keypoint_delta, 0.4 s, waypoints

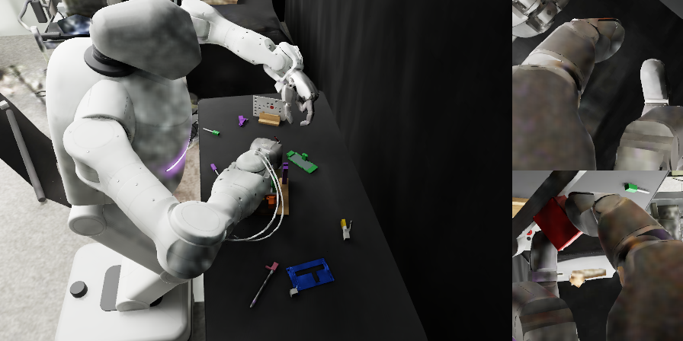R 13 842 840, 1 89 45, -62 36 -70, 16, tips -43 -82 195, -42 -106 196, -24 -78 97, -5 -82 91, 16 -87 80. L 129 753 916, -20 73 -66, 96 1 -27, 21, tips -44 79 195, -43 107 194, -25 77 99, -5 79 94, 14 83 85. Camera 1058, 0 73 69, 100 0 0

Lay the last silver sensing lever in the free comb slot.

R476545481483479527492463563 L500500500504500499496500501t500501500i500500500
